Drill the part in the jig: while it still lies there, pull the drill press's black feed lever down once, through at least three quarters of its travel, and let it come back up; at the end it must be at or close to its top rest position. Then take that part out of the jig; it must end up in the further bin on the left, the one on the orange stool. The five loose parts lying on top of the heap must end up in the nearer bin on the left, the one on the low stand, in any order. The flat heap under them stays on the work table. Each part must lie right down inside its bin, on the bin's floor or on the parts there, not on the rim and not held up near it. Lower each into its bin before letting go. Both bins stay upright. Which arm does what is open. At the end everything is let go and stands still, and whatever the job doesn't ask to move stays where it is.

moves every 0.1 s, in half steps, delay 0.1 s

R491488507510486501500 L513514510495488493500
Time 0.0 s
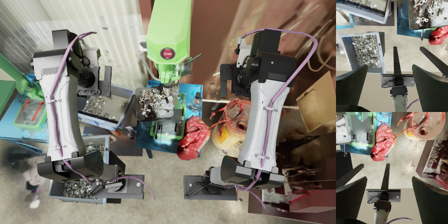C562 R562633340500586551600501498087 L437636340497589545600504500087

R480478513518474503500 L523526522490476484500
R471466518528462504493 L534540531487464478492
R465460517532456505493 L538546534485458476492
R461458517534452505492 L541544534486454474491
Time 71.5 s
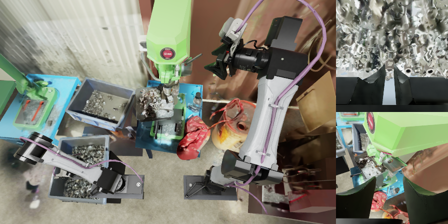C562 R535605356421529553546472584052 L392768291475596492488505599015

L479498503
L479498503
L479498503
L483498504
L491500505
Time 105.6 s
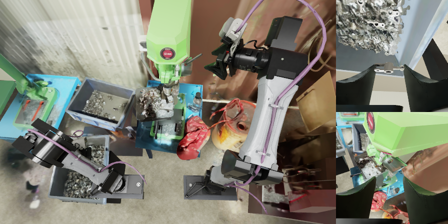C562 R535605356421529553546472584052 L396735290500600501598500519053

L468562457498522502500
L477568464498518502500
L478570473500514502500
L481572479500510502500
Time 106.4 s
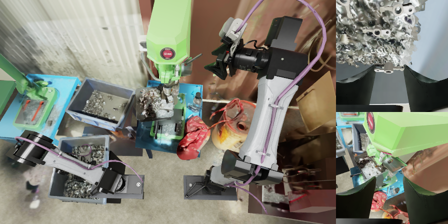C562 R535605356421529553546472584052 L392759281501600500600499506053

L472540498501500506500
L478532497
L476524499
L474520500501498506500
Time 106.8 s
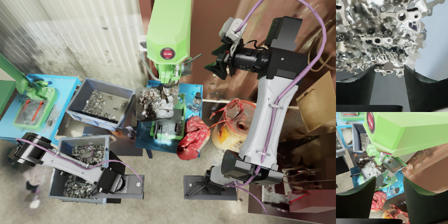C562 R535605356421529553546472584052 L392765281501600500600499506053

L474518500501498506500
L476516501
L476516499
L476516501501498506500
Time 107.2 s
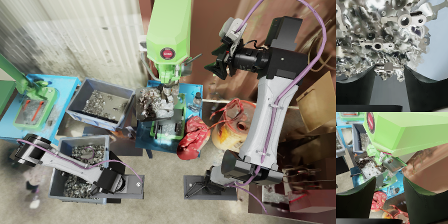C562 R535605356421529553546472584052 L391769280501600500600499505053

L476516499501498506500
L478508501
L478502501
L476500501
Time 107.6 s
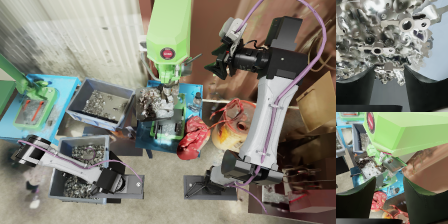C562 R535605356421529553546472584052 L391771280501600500600499505053

L476500501
L476500501
L482498501
L490498501
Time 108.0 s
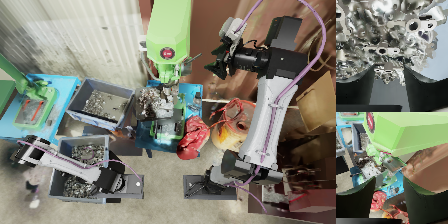C562 R535605356421529553546472584052 L389771280499600501600501506053

L496498499
L496498499
L496498501
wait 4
L498500502500500500524
L498500502500500500524
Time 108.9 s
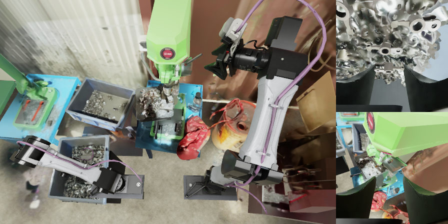C562 R535605356421529553546472584052 L388771280498600501600501506057

L500500500500500500516
hold
hold
hold
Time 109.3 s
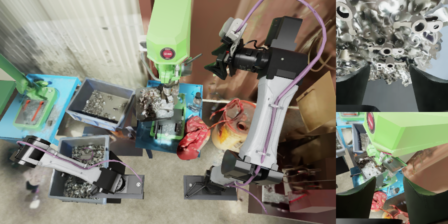C562 R535605356421529553546472584052 L388771280498600501600502506076

L504478503
L503456505
L499422510
L492400515
L491384519
L495378521
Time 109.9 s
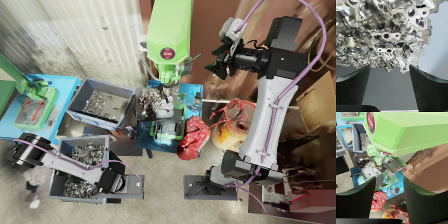C562 R535605356421529553546472584052 L388759281500600500600500506076

L499380522
L499384522
L501402518
L500416516
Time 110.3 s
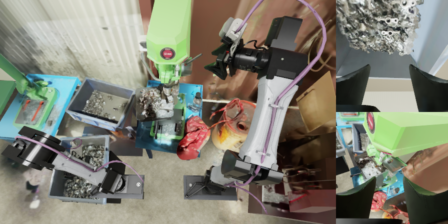C562 R535605356421529553546472584052 L388739283500600500600500505076

L498450514
L490472513501498506500
L488486512
L490490511
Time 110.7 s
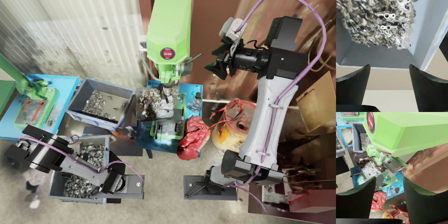C562 R535605356421529553546472584052 L389732284500600500600500506076

L488490510
L488490510
L491490509
L493492505
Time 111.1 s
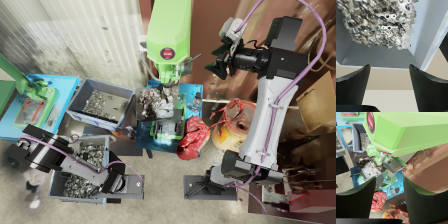C562 R535605356421529553546472584052 L388732284499600500600501506076

L498496502
hold
hold
hold
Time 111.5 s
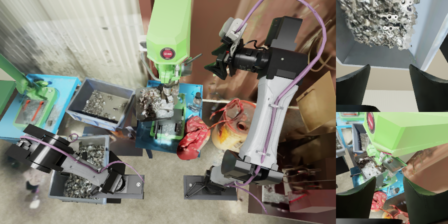C562 R535605356421529553546472584052 L388731285498600500600502506076

hold
hold
hold
hold
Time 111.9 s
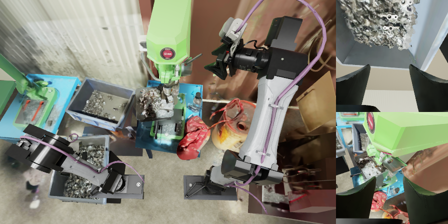C562 R535605356421529553546472584052 L388731285498600500600502506076

hold
hold
hold
hold
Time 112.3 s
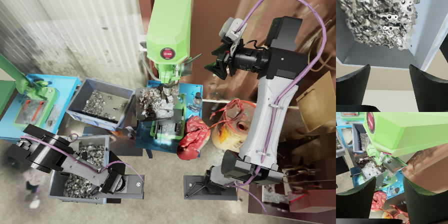C562 R535605356421529553546472584052 L388731285498600500600502506076

hold
hold
hold
hold
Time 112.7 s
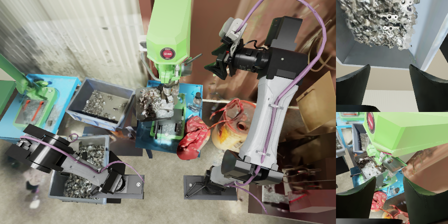C562 R535605356421529553546472584052 L388731285498600500600502506076

done
